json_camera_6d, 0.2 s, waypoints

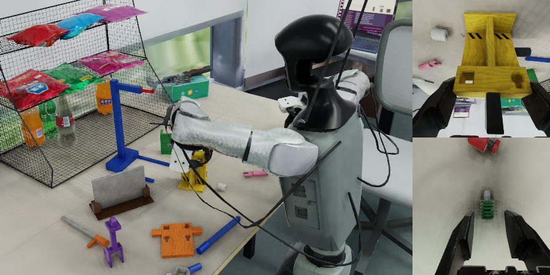R 271 -23 1460, -41 76 50, -23 -62 75, 38. L -33 49 1186, 15 50 85, -96 -15 26, 70. Camera 710, 0 -87 -49
{"right": {"position": [0.271, -0.023, 1.460], "rotation": [-0.884, -0.194, -0.424, -0.226, -0.617, 0.754], "gripper": 0.038}, "left": {"position": [-0.033, 0.049, 1.186], "rotation": [-0.253, 0.853, -0.456, -0.955, -0.146, 0.258], "gripper": 0.070}}

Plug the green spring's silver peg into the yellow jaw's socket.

{"right": {"position": [0.271, -0.020, 1.460], "rotation": [-0.886, -0.193, -0.423, -0.224, -0.620, 0.752], "gripper": 0.038}, "left": {"position": [-0.033, 0.049, 1.186], "rotation": [-0.252, 0.853, -0.458, -0.955, -0.145, 0.257], "gripper": 0.029}}
